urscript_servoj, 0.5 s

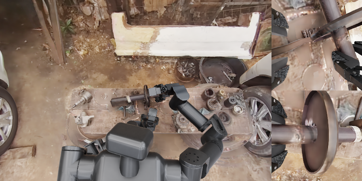R joints -48 -42 60 -96 18 28 64, 523 -144 94, 22 29 -93, 93 21 29, 42. L joints -14 3 -55 -101 58 40 73, 374 -110 50, 63 -8 -77, -14 -99 -1, 47. Camera -33 -8 1317, 43 0 -90, 5 -100 2
servoj([-0.8453, -0.7277, 1.0389, -1.6805, 0.3111, 0.4855, 1.1191]) # right
rq_move(125) # right
servoj([-0.2480, 0.0559, -0.9650, -1.7681, 1.0114, 0.6975, 1.2699]) # left
rq_move(109) # left

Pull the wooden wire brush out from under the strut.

servoj([-0.8538, -0.7233, 1.0453, -1.6893, 0.3208, 0.5028, 1.1332]) # right
rq_move(255) # right
servoj([-0.3304, 0.0250, -0.9974, -1.5906, 1.0234, 0.5757, 1.2318]) # left
rq_move(112) # left
